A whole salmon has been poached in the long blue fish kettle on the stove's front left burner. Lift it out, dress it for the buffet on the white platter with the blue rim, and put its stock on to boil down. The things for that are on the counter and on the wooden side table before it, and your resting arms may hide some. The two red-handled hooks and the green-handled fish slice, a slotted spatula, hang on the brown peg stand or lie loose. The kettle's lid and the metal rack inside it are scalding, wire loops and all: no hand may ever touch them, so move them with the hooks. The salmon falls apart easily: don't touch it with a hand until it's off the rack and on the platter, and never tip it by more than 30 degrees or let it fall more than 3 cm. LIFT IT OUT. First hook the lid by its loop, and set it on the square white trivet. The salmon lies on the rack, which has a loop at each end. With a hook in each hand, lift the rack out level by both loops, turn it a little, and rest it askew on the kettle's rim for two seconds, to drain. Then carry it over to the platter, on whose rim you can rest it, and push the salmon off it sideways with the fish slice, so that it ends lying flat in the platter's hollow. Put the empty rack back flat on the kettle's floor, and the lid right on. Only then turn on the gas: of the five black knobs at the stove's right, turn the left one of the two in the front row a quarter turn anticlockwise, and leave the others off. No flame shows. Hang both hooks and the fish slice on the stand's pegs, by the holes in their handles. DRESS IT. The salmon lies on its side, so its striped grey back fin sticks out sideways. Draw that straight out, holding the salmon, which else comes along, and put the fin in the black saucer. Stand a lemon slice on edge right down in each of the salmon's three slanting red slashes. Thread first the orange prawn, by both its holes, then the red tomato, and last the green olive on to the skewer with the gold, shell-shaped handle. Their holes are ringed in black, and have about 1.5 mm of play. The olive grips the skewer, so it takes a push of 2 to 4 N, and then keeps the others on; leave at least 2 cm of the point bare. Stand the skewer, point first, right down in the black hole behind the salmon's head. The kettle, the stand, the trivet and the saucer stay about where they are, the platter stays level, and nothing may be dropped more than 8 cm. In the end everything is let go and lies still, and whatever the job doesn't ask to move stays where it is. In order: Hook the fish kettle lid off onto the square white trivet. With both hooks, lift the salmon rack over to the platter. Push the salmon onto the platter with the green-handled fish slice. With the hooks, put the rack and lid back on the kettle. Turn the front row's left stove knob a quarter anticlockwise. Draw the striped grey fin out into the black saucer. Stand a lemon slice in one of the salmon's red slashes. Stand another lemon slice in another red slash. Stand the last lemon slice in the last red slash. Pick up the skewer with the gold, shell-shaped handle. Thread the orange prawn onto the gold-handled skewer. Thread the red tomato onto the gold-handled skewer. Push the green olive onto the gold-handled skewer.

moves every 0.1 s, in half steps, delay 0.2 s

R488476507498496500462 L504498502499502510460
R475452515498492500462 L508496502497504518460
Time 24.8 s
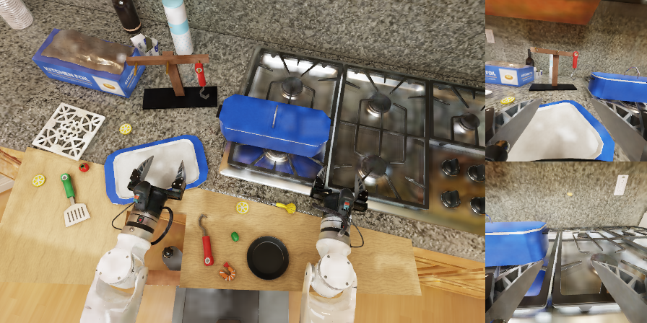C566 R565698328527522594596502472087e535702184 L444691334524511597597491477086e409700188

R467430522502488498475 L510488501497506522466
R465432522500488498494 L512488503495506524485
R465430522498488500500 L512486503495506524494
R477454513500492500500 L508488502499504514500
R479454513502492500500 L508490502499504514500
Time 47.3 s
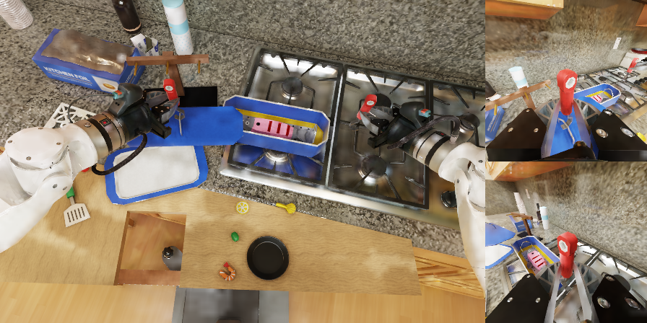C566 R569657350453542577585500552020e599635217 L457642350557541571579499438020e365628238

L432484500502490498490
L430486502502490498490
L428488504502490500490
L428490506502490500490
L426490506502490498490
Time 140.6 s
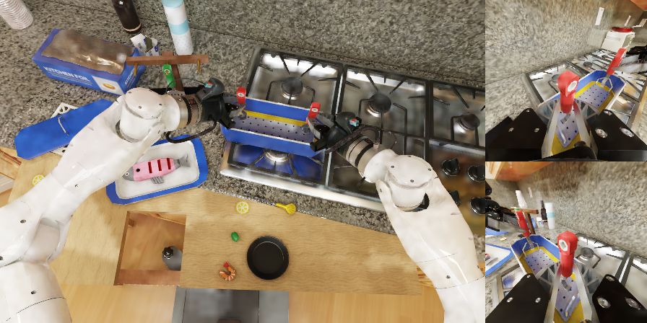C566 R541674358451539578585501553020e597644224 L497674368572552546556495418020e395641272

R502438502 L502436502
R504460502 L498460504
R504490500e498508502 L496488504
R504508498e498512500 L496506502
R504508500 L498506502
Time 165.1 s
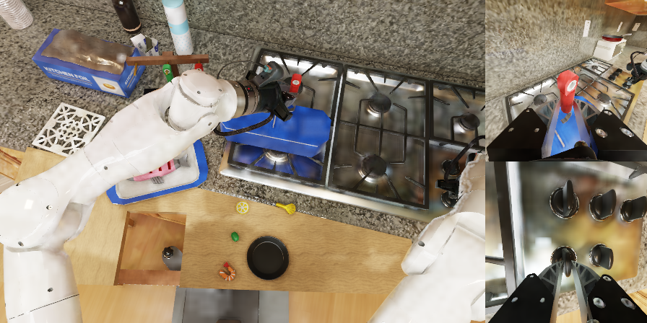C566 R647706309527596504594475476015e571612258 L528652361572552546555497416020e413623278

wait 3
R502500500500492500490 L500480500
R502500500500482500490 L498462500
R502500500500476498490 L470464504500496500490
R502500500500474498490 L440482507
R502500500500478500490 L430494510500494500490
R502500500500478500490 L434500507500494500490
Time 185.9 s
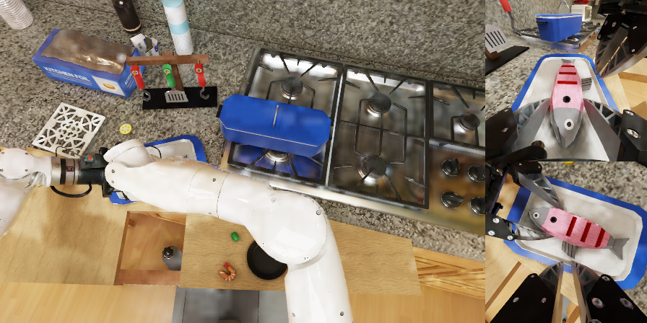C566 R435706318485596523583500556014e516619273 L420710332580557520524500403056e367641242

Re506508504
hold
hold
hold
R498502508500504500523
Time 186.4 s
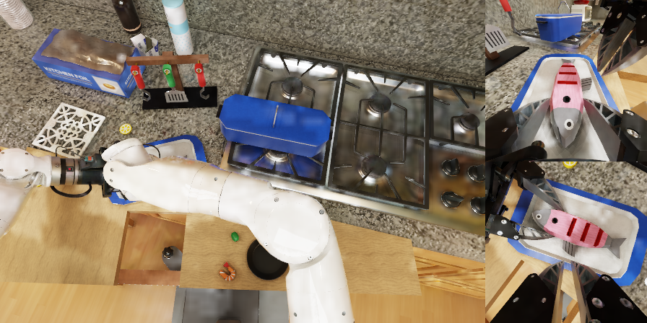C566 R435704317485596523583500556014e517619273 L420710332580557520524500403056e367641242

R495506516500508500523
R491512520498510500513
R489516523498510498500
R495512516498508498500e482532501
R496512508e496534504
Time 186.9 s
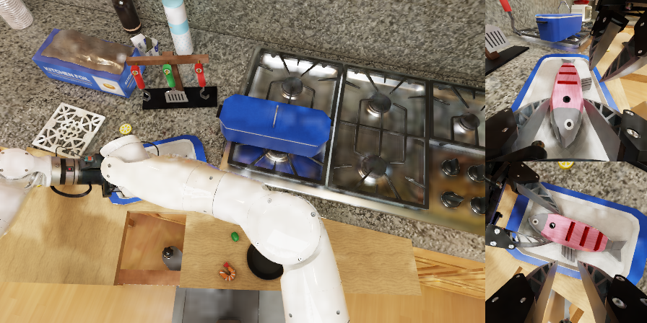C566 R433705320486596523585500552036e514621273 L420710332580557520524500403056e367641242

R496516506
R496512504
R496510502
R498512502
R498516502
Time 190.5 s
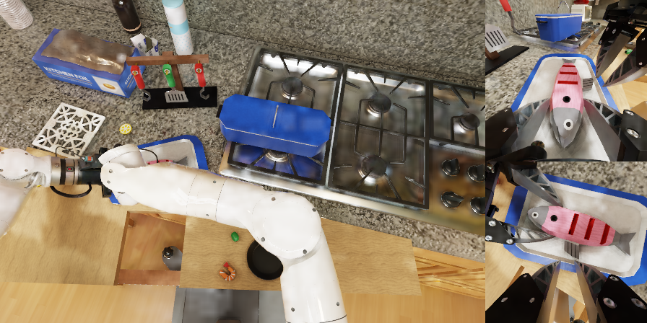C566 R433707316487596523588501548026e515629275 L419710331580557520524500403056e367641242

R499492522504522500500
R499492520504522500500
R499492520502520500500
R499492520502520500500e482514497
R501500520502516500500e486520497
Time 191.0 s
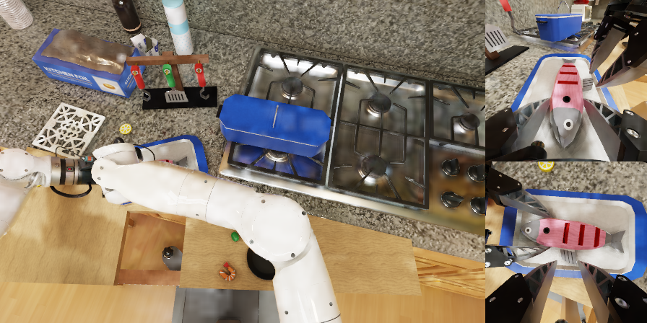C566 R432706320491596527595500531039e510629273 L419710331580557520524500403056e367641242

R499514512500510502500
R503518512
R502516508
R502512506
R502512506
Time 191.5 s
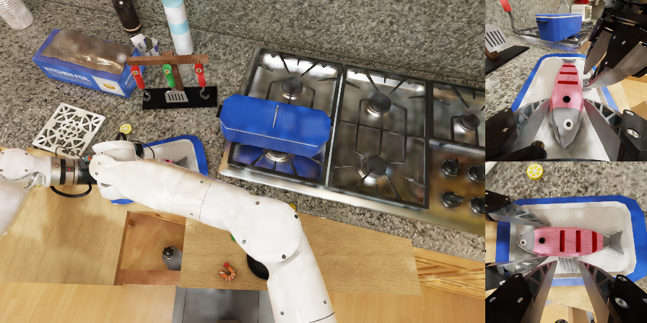C566 R431707323493596528598501521039e508632273 L419710331580557520524500403056e367641242

R502514506
R502512506
R502510506
R502510506
R502508504500500498471
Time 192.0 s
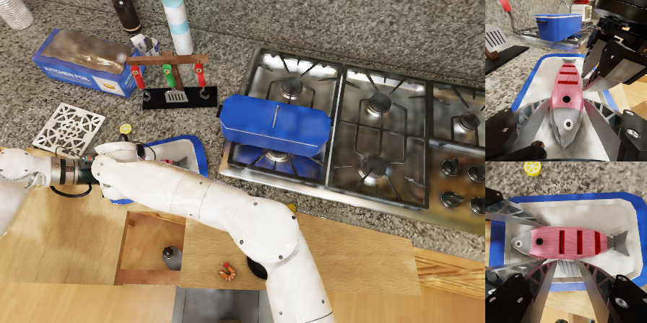C566 R431710324493596528598501521039e507633273 L419710331580557520524500403056e367641242

R502504504500500498471
R502502502500500500481
R502502502500500500481
R502502502500500500481
hold
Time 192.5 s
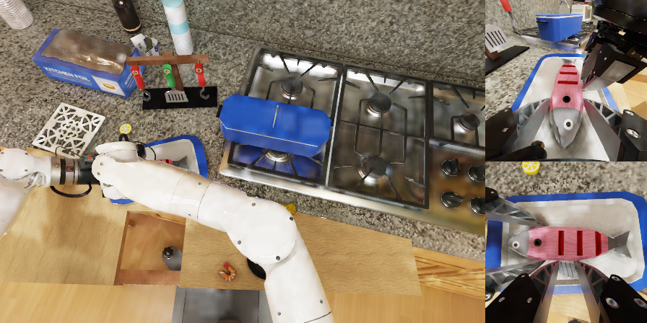C566 R431711325493596528598500521029e506633272 L419710332580557520524500403056e367641242

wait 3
R502500500500496500490
R504500500500490500490
R506500496500492500490
R506500494
R505500490
R505500488
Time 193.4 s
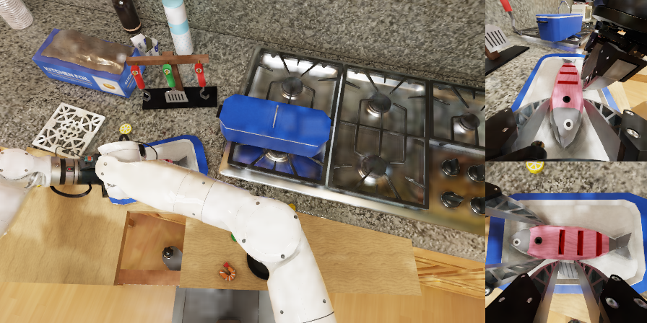C566 R431711324492596528597501526029e508633273 L419710332580557520524500403056e367641242

R505498486
R505498486
R503498486
R503498486
R501498486
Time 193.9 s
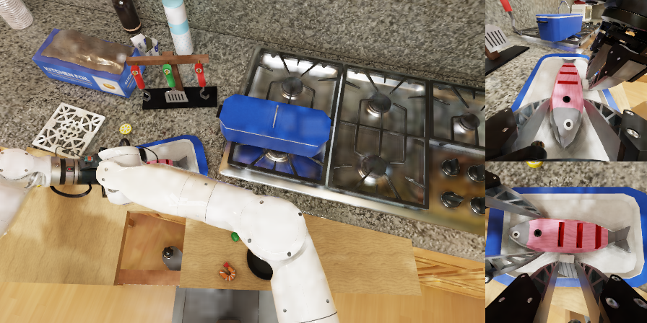C566 R432711322492596528597501525029e510633274 L419710332580557520524500403056e367641242

R499498486
R499498490
R500498494
hold
hold
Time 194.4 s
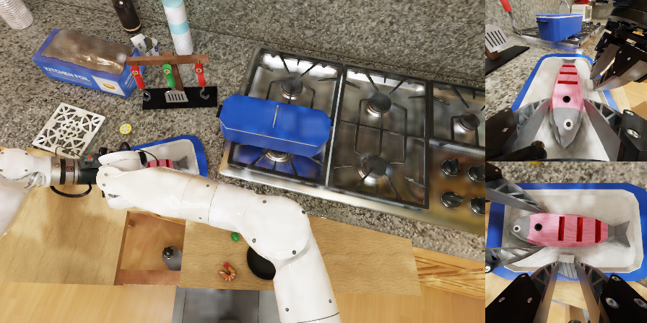C566 R433711319492596528597500526029e512633274 L419710332580557520524500403056e367641242

R502482498 L500500500500500502519
R502466500 L502500500500500502519
R514448503502490500490 L504492500500502498512
R524442501504478502490 L502492502
R534454500504468504490 L494478502
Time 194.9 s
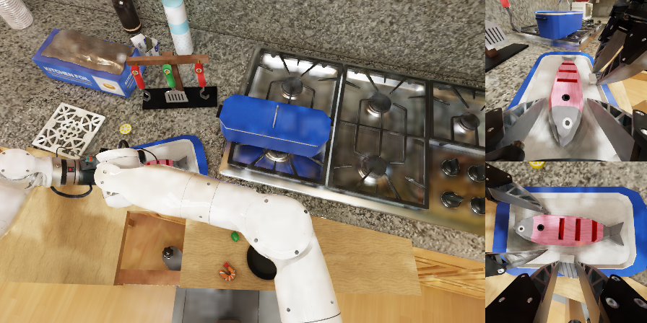C566 R434707319492596527596500527029e514631274 L419711331579558520524499403073e367641242

R534470492504462504490 L488460499
R540480492504462502490 L476442495
R538480490504464504490 L472436493
R524486493504476502490 L482454497
R523492489502478502490e542486494 L464474498497498512476
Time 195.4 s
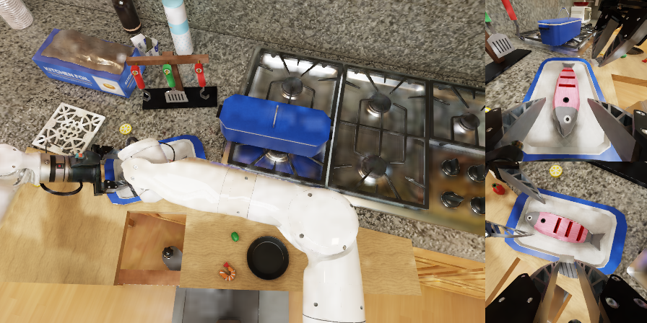C566 R443698318482595526584501554029e530627276 L416703331579558519524499403074e366639241

R531492482502472504490e556486491 L440484493493498522476
R540490494504476502490 L442478499495496518486
R535494482502474500490 L440488499493496522500
R541494478502472502490 L432496498491498526500
R539496480502476504490e553458477 L442496499493498522500
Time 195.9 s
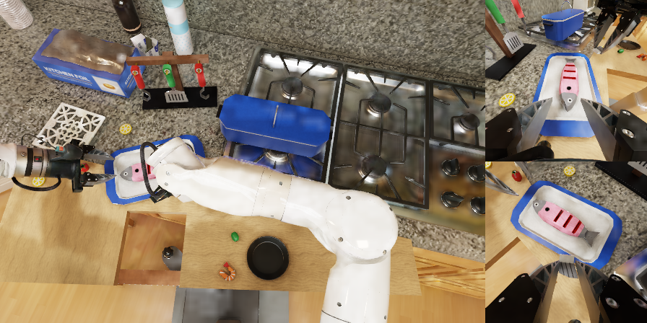C566 R452696316474594524570501571029e544625274 L404697329570569518526499403050e365636239

R543496480504474502490 L440498499493496522500
R551496475504472500490 L432500496491496526500
R547498478502476500490e544458470 L442496499493496522500
R547500476504474500490 L442496499493496522500
R555502471504472502490 L432500496491498528500
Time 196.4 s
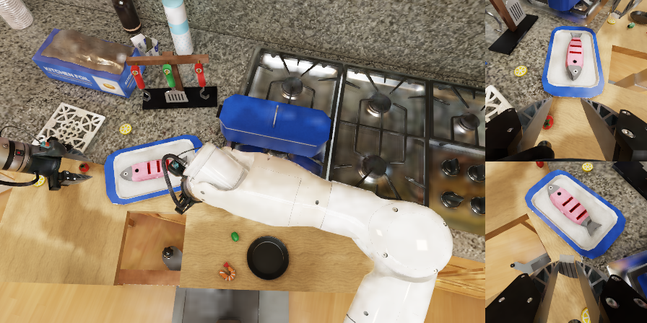C566 R463695310467593518551501586029e558617267 L387697329552584514529498404050e366632241

R547502472502476502490 L442498497491498524500
R548504467502476500490e542478464 L444498497491496522500
R556506463502472502490e544466454 L432500496491496526500
R552504469502476500490 L438498495491496522500
R550506465502476500490 L442498495491496522500
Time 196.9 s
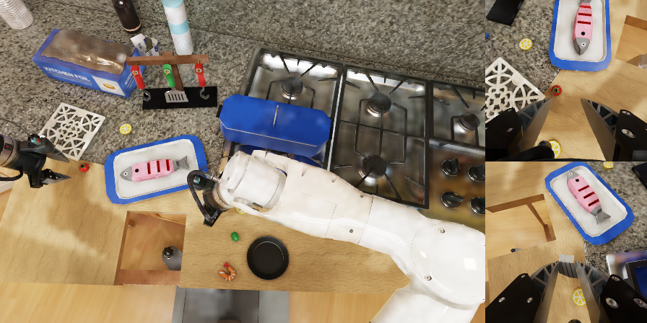C566 R475695303461591512530500595029e571614259 L371698328531595509531499405050e369629245

R552506461502474502490 L434500495491496526500
R554508463502476502490e538486452 L438500495491496524500
R552508459502476502490e536488452 L442498495491498522500
R554510455504476500490 L438498493491498524500
R554512451502476500490 L436498493491496524500
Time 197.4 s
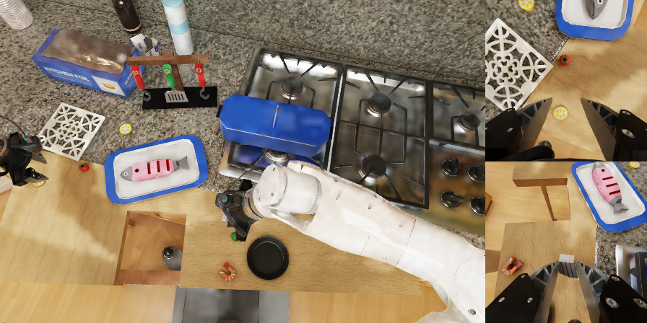C566 R489697294458591505508498600029e581611247 L356698327510599502534499406050e372624250

R532506468502484502490 L462498496497498514500
R533506472502486502490 L478510497498498508500
R544510460502480500490 L480520497496498508500e508494508
R552514451502478500490 L478526497495498510500e513496513
R530508468502486502490 L480512495496500508500
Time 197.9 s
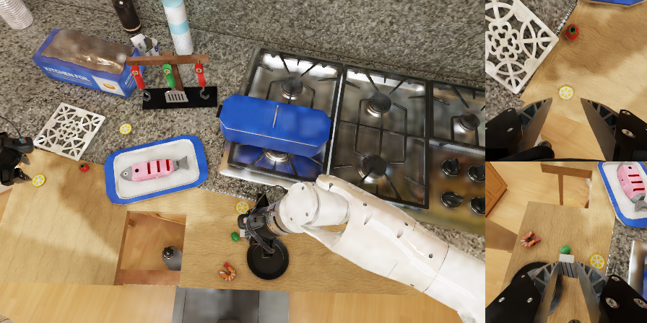C566 R499699285456590500492496600029e588612237 L345698326496600499536500407050e375623253

R529510470502486502490 L492504496
R542516460502480500490
R546518456500480500490
R529528472502488502490e516536469
R513538489502494500490e507528490
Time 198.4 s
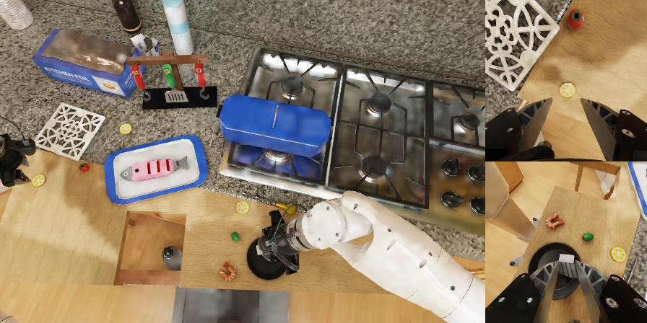C566 R510703275456590494475495597029e595618226 L343701326492600497536500407050e376622255

R504534494 Le506486504
R500526498 Le506484504
R500514502500500500515 L494496498
R502504500500500500515
R502500504500500500511
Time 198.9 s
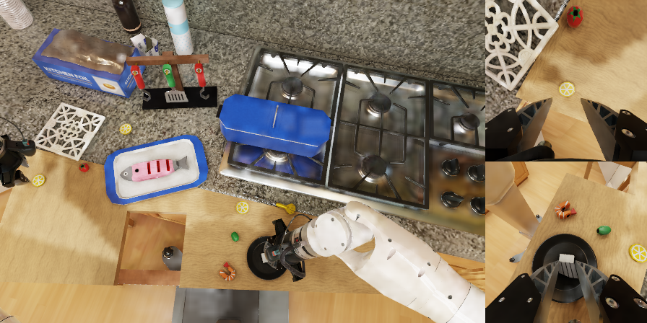C566 R513710271456590491469494595030e597623222 L342701326491600496536500407050e377621255

hold
hold
hold
hold
hold
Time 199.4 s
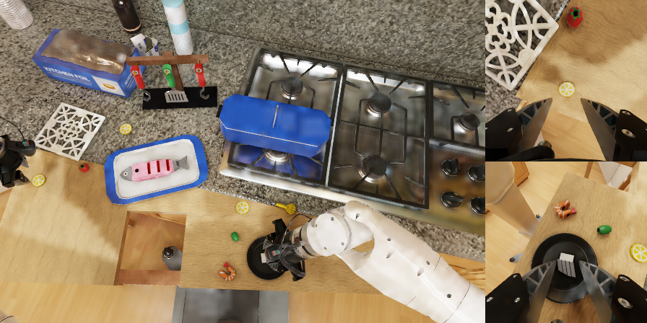C566 R514711271456589491469494595042e597623223 L342701326491600496536500407050e377620255

hold
R506482500
R512464501
R523446511502504502500
R533440514500508502500
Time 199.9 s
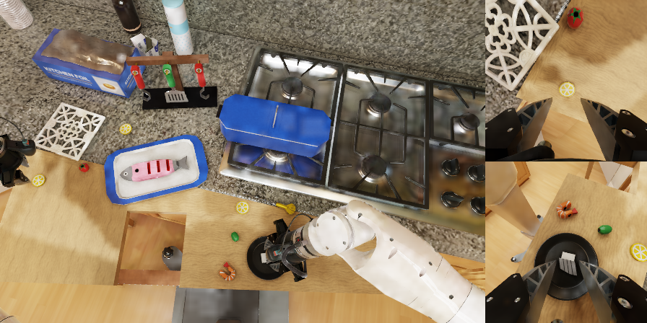C566 R514710271456590490469495595042e597623222 L342701326491600496536500407050e377620255

R525456513500506502500
R533464518498510504500
R549464519496516504500 Le506488504
R549466523498516504500 Le508486504
R545470522498514504500 L494500494
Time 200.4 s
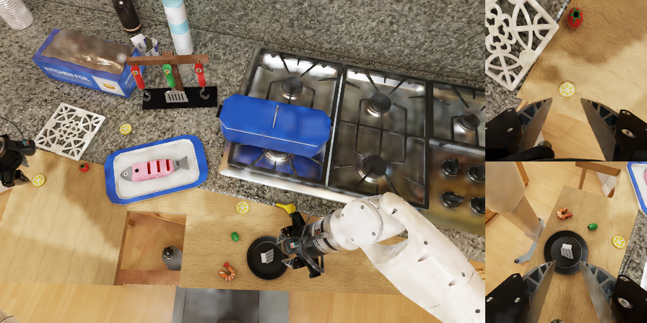C566 R523697273454588491475496597042e599626215 L343701326492600497536500407050e377620255

R543472522498514504500
R539474520498514504500
R531478514498510504500
R520486509498506504500
R514488509500506502500
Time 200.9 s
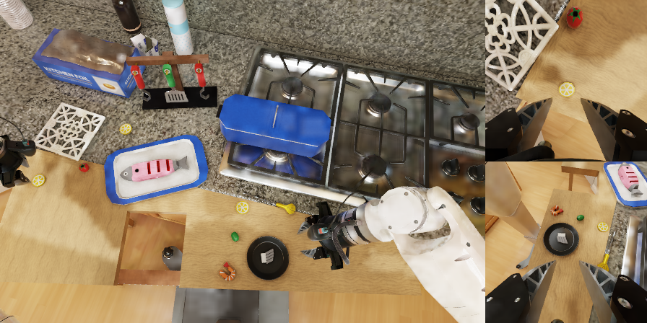C566 R534690277450586495487498599042e600629210 L342701326491600496536500407050e378619256

R514488507500506502500
R514488507 Le510490505
R514492507500504502500 Le510488507
R512492507500506502500 L492498496
R512490505
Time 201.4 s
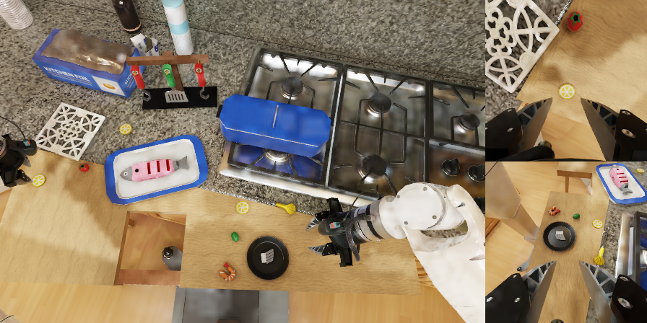C566 R538688279448585496491499600042e600630208 L343701326492600497536500407050e379618256

R512490505500504500500
R508494506
R504496504
hold
hold
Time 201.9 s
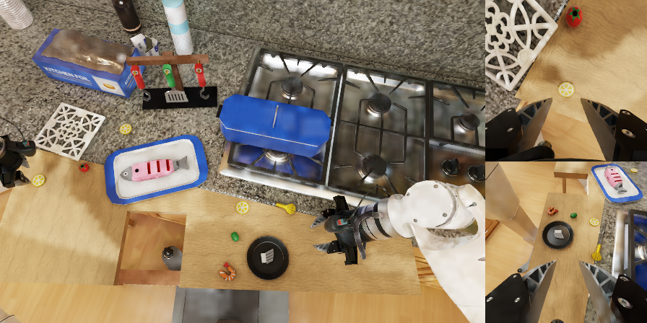C566 R540686280447585497494500600042e600630208 L342702326491600496536499407050e379617256

hold
hold
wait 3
L500506500
L500512500
L500512498
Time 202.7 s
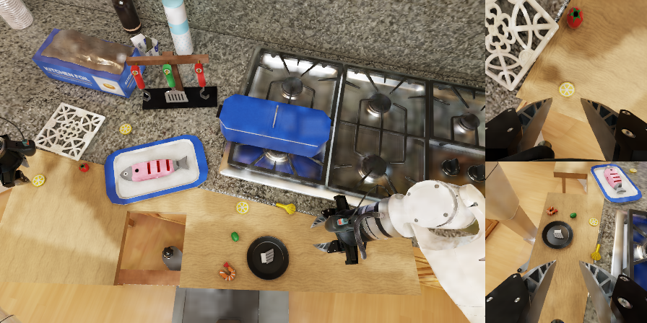C566 R540686280447585497494500600042e600630208 L342701326491600497536500407050e379617256

L502514496
L500518496
L500516496
L500516496
L500516498
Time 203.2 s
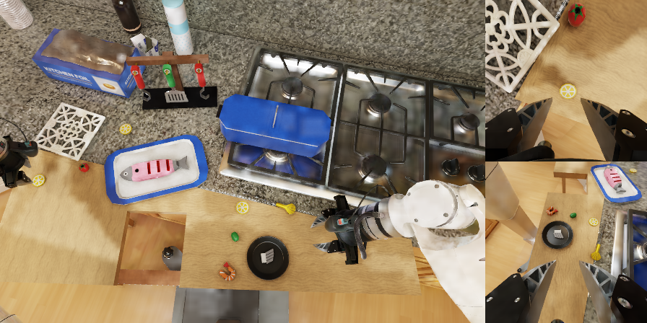C566 R540686280447585497494500600042e600630208 L342704326491600497536500407050e379618257

L502512496
L502514496
L500516498e506496506
L500514496e506496506
L494510494
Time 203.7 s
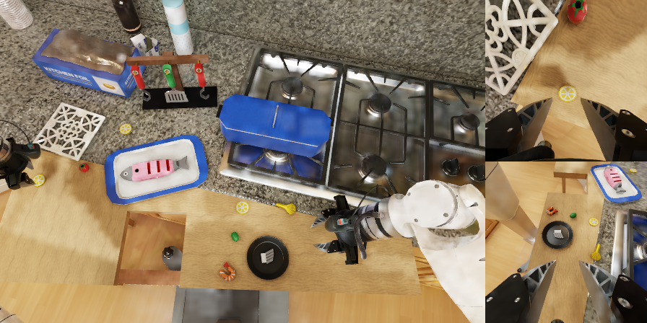C566 R540686280447585497494500600042e600630208 L342706326491600497535500407050e379619257

L498514496
L498514496
L500516494
L500516496
L500514496
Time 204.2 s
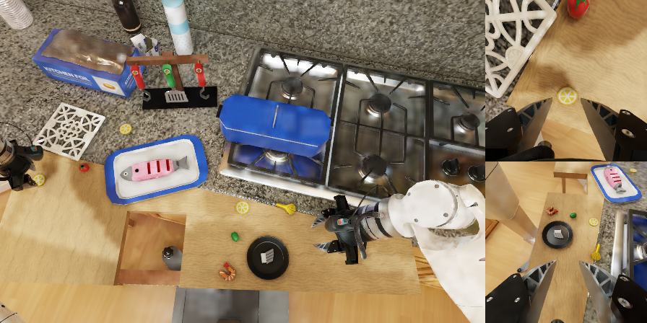C566 R540686280447585497494500600042e600630208 L342709326491600497536500407050e380619258

L502512496
L500508498
L500508498
L500508498
L502508498
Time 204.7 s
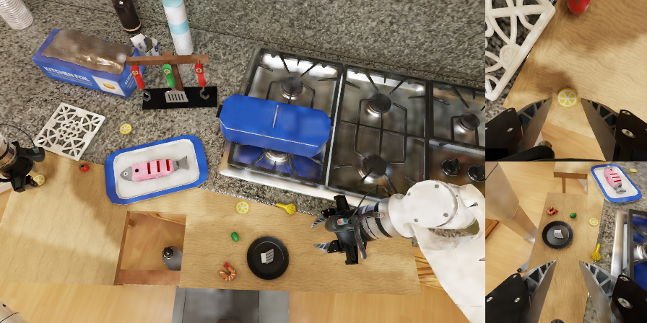C566 R540686280447585497494500600042e600630208 L342711326491600497536500407050e380620258

L502508498
L502510498
L500510496e506496506
L500508498e506496506
L496504496
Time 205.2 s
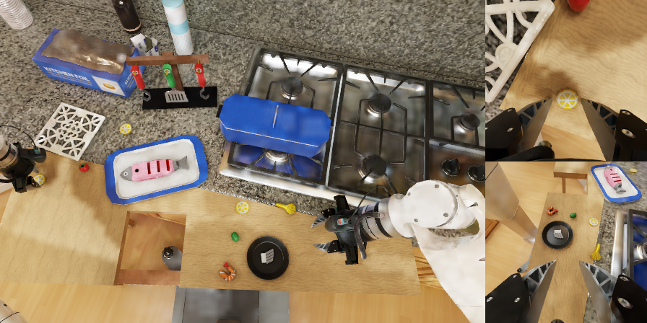C566 R540686280447585497494500600042e600630208 L343713326492600497536500407050e380620258

L498504498500498500478
L498504496500498500478
L500504496500500500488
L500504496500500500491
L500504496498500500491
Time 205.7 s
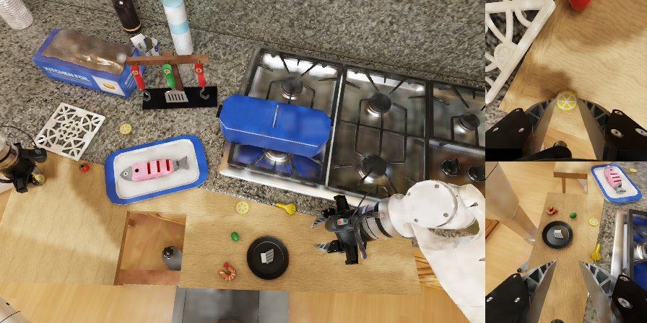C566 R540686280448585497494500600042e600630208 L342713326492600497536501407037e381620259

L500500500500500500492
hold
L500498500
hold
hold
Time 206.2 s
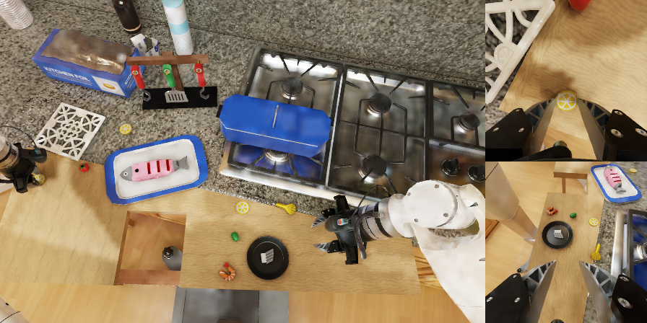C566 R540686280448585497494500600042e600630208 L342713326491600497536501407037e381619258

L500480500
L500464500
L528444505504500492490
L558436507505502482490
L571444510507504478490
L571460510507504480490
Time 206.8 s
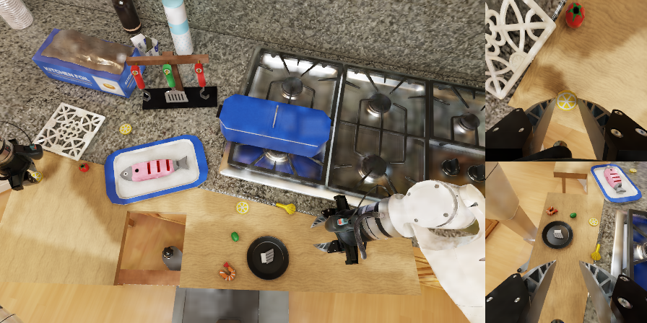C566 R540686280448585497494500600042e600630208 L346705326495600498536500407037e380616257

L570466506507502480490
L546476506505502486490
L546480506503502486490
L562480507505504482490
L573474508507504480490
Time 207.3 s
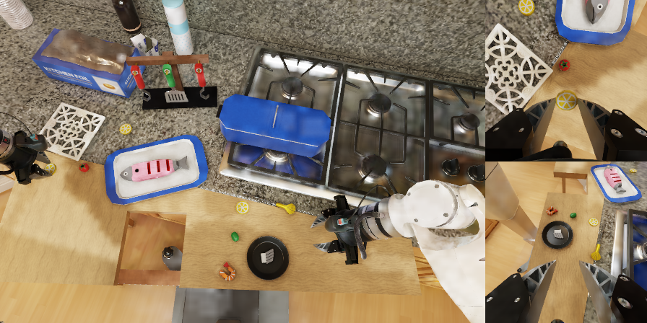C566 R540686280448585497494500600042e600630208 L361697328512599503534499406037e378611252

L546482506505502486490
L548488506505502486490
L562490507505502480490e495494490
L577486510507504478490e496494492
L544492506505504488490
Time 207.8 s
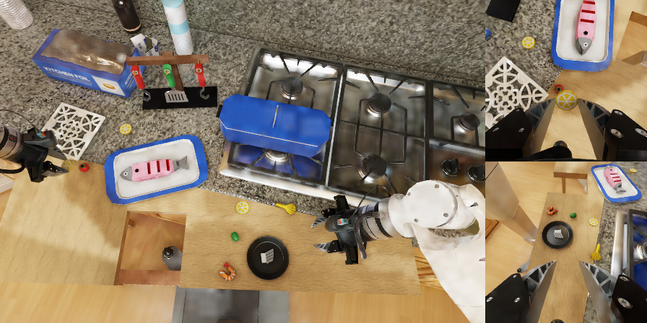C566 R540686280448585497494500600042e600630208 L376693330527596507532498405037e376610249

L546496504503502486490
L564494507505502482490
L577496508507504478490
L550496503505502486490
L548500504505502486490
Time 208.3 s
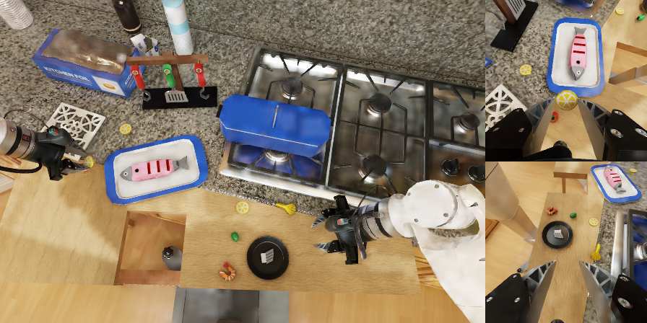C566 R540686280448585497494500600042e600630208 L391691331542590511530498404037e374611247

L564500507505504482490
L576504506507504478490
L548504504505502486490
L548504502503504486490
L567502509505504480490
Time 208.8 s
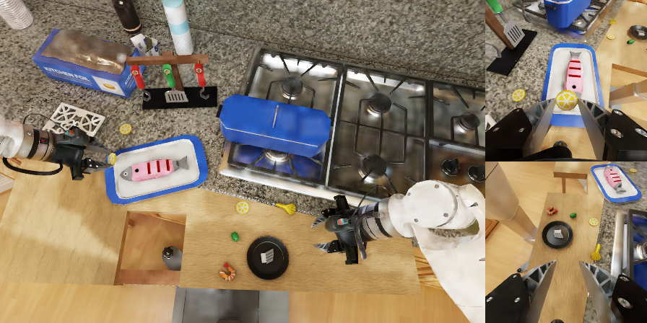C566 R540686280448585497494500600042e600630208 L406692333556582515528498404037e372614246

L574510504505504478490
L548508502503502486490
L548506502505502486490
L565506509507504482490
L574514504505504480490
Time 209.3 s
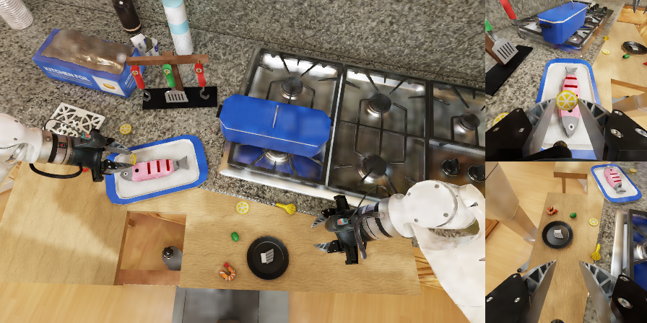C566 R540686280448585497494500600042e600630208 L420693334568572517525498403037e372617247

L550508501503502486490e498524506
L544508500503504488490e498524506
L546506506505502486490
L546508504503502486490
L538506502503502490490
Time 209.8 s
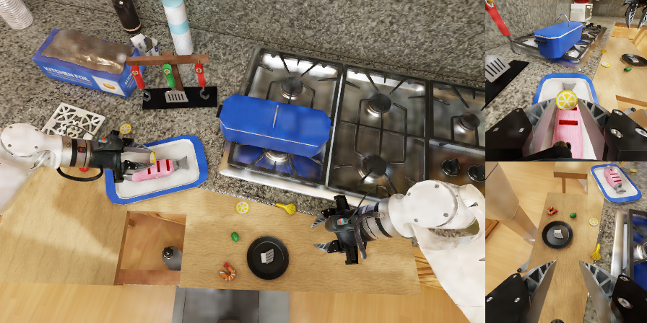C566 R540686280448585497494500600042e600630208 L434695336578560518523499403037e372622248

L532504502504502492490
L528502501502502492490
L520504501502502494490
L512506501
L506510504
